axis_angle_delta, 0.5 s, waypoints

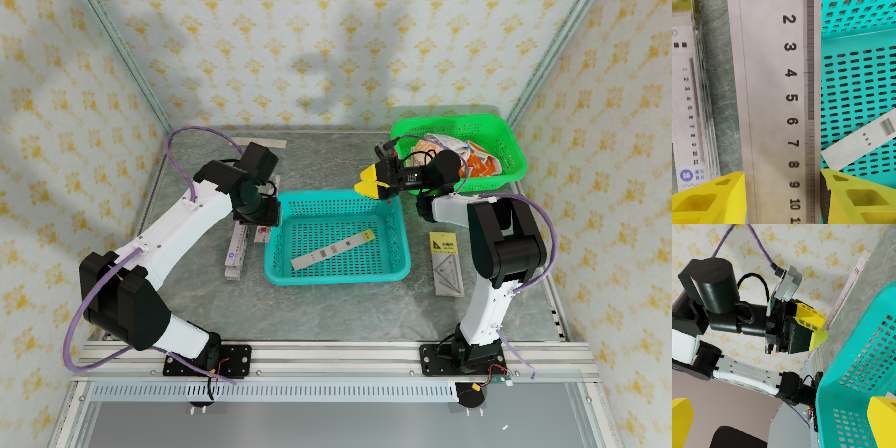R 355 -63 233, -12 99 4, 35 8 -93, 93. L 301 171 160, 27 -6 -96, -7 -100 4, 34. Camera -112 3 855, 50 -1 -87, 0 -100 0

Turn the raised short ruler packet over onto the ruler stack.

right gripper: 9.3
left position: -1.3 1.1 -0.3; rotation: 0.65 0.75 0.12 4.1; gripper: 2.8
